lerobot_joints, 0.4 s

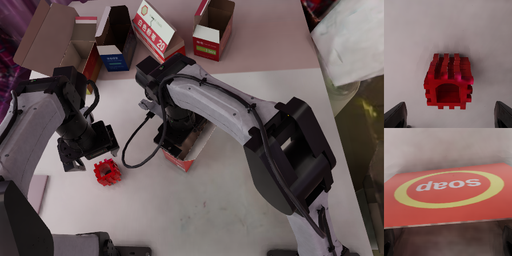R joints 45 123 102 -72 0 -10, 284 55 69, -4 -3 -100, 82 -57 -1, 94. L joints 8 86 61 -71 0 -20, 220 260 89, -11 -1 -99, 47 -88 -4, 74. Camera 2 -6 722, 42 7 -90, 3 -100 -6
{"right_j1.pos": 45.1, "right_j2.pos": 122.6, "right_j3.pos": 102.3, "right_j4.pos": -72.3, "right_j5.pos": -0.1, "right_j6.pos": -10.4, "right_grip.pos": 95, "left_j1.pos": 8.0, "left_j2.pos": 85.8, "left_j3.pos": 60.6, "left_j4.pos": -71.1, "left_j5.pos": 0.1, "left_j6.pos": -20.2, "left_grip.pos": 76}

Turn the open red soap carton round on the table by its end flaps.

{"right_j1.pos": 46.8, "right_j2.pos": 115.0, "right_j3.pos": 92.4, "right_j4.pos": -68.2, "right_j5.pos": -0.1, "right_j6.pos": 23.4, "right_grip.pos": 100, "left_j1.pos": 8.0, "left_j2.pos": 85.8, "left_j3.pos": 60.6, "left_j4.pos": -71.1, "left_j5.pos": 0.1, "left_j6.pos": -20.2, "left_grip.pos": 75}
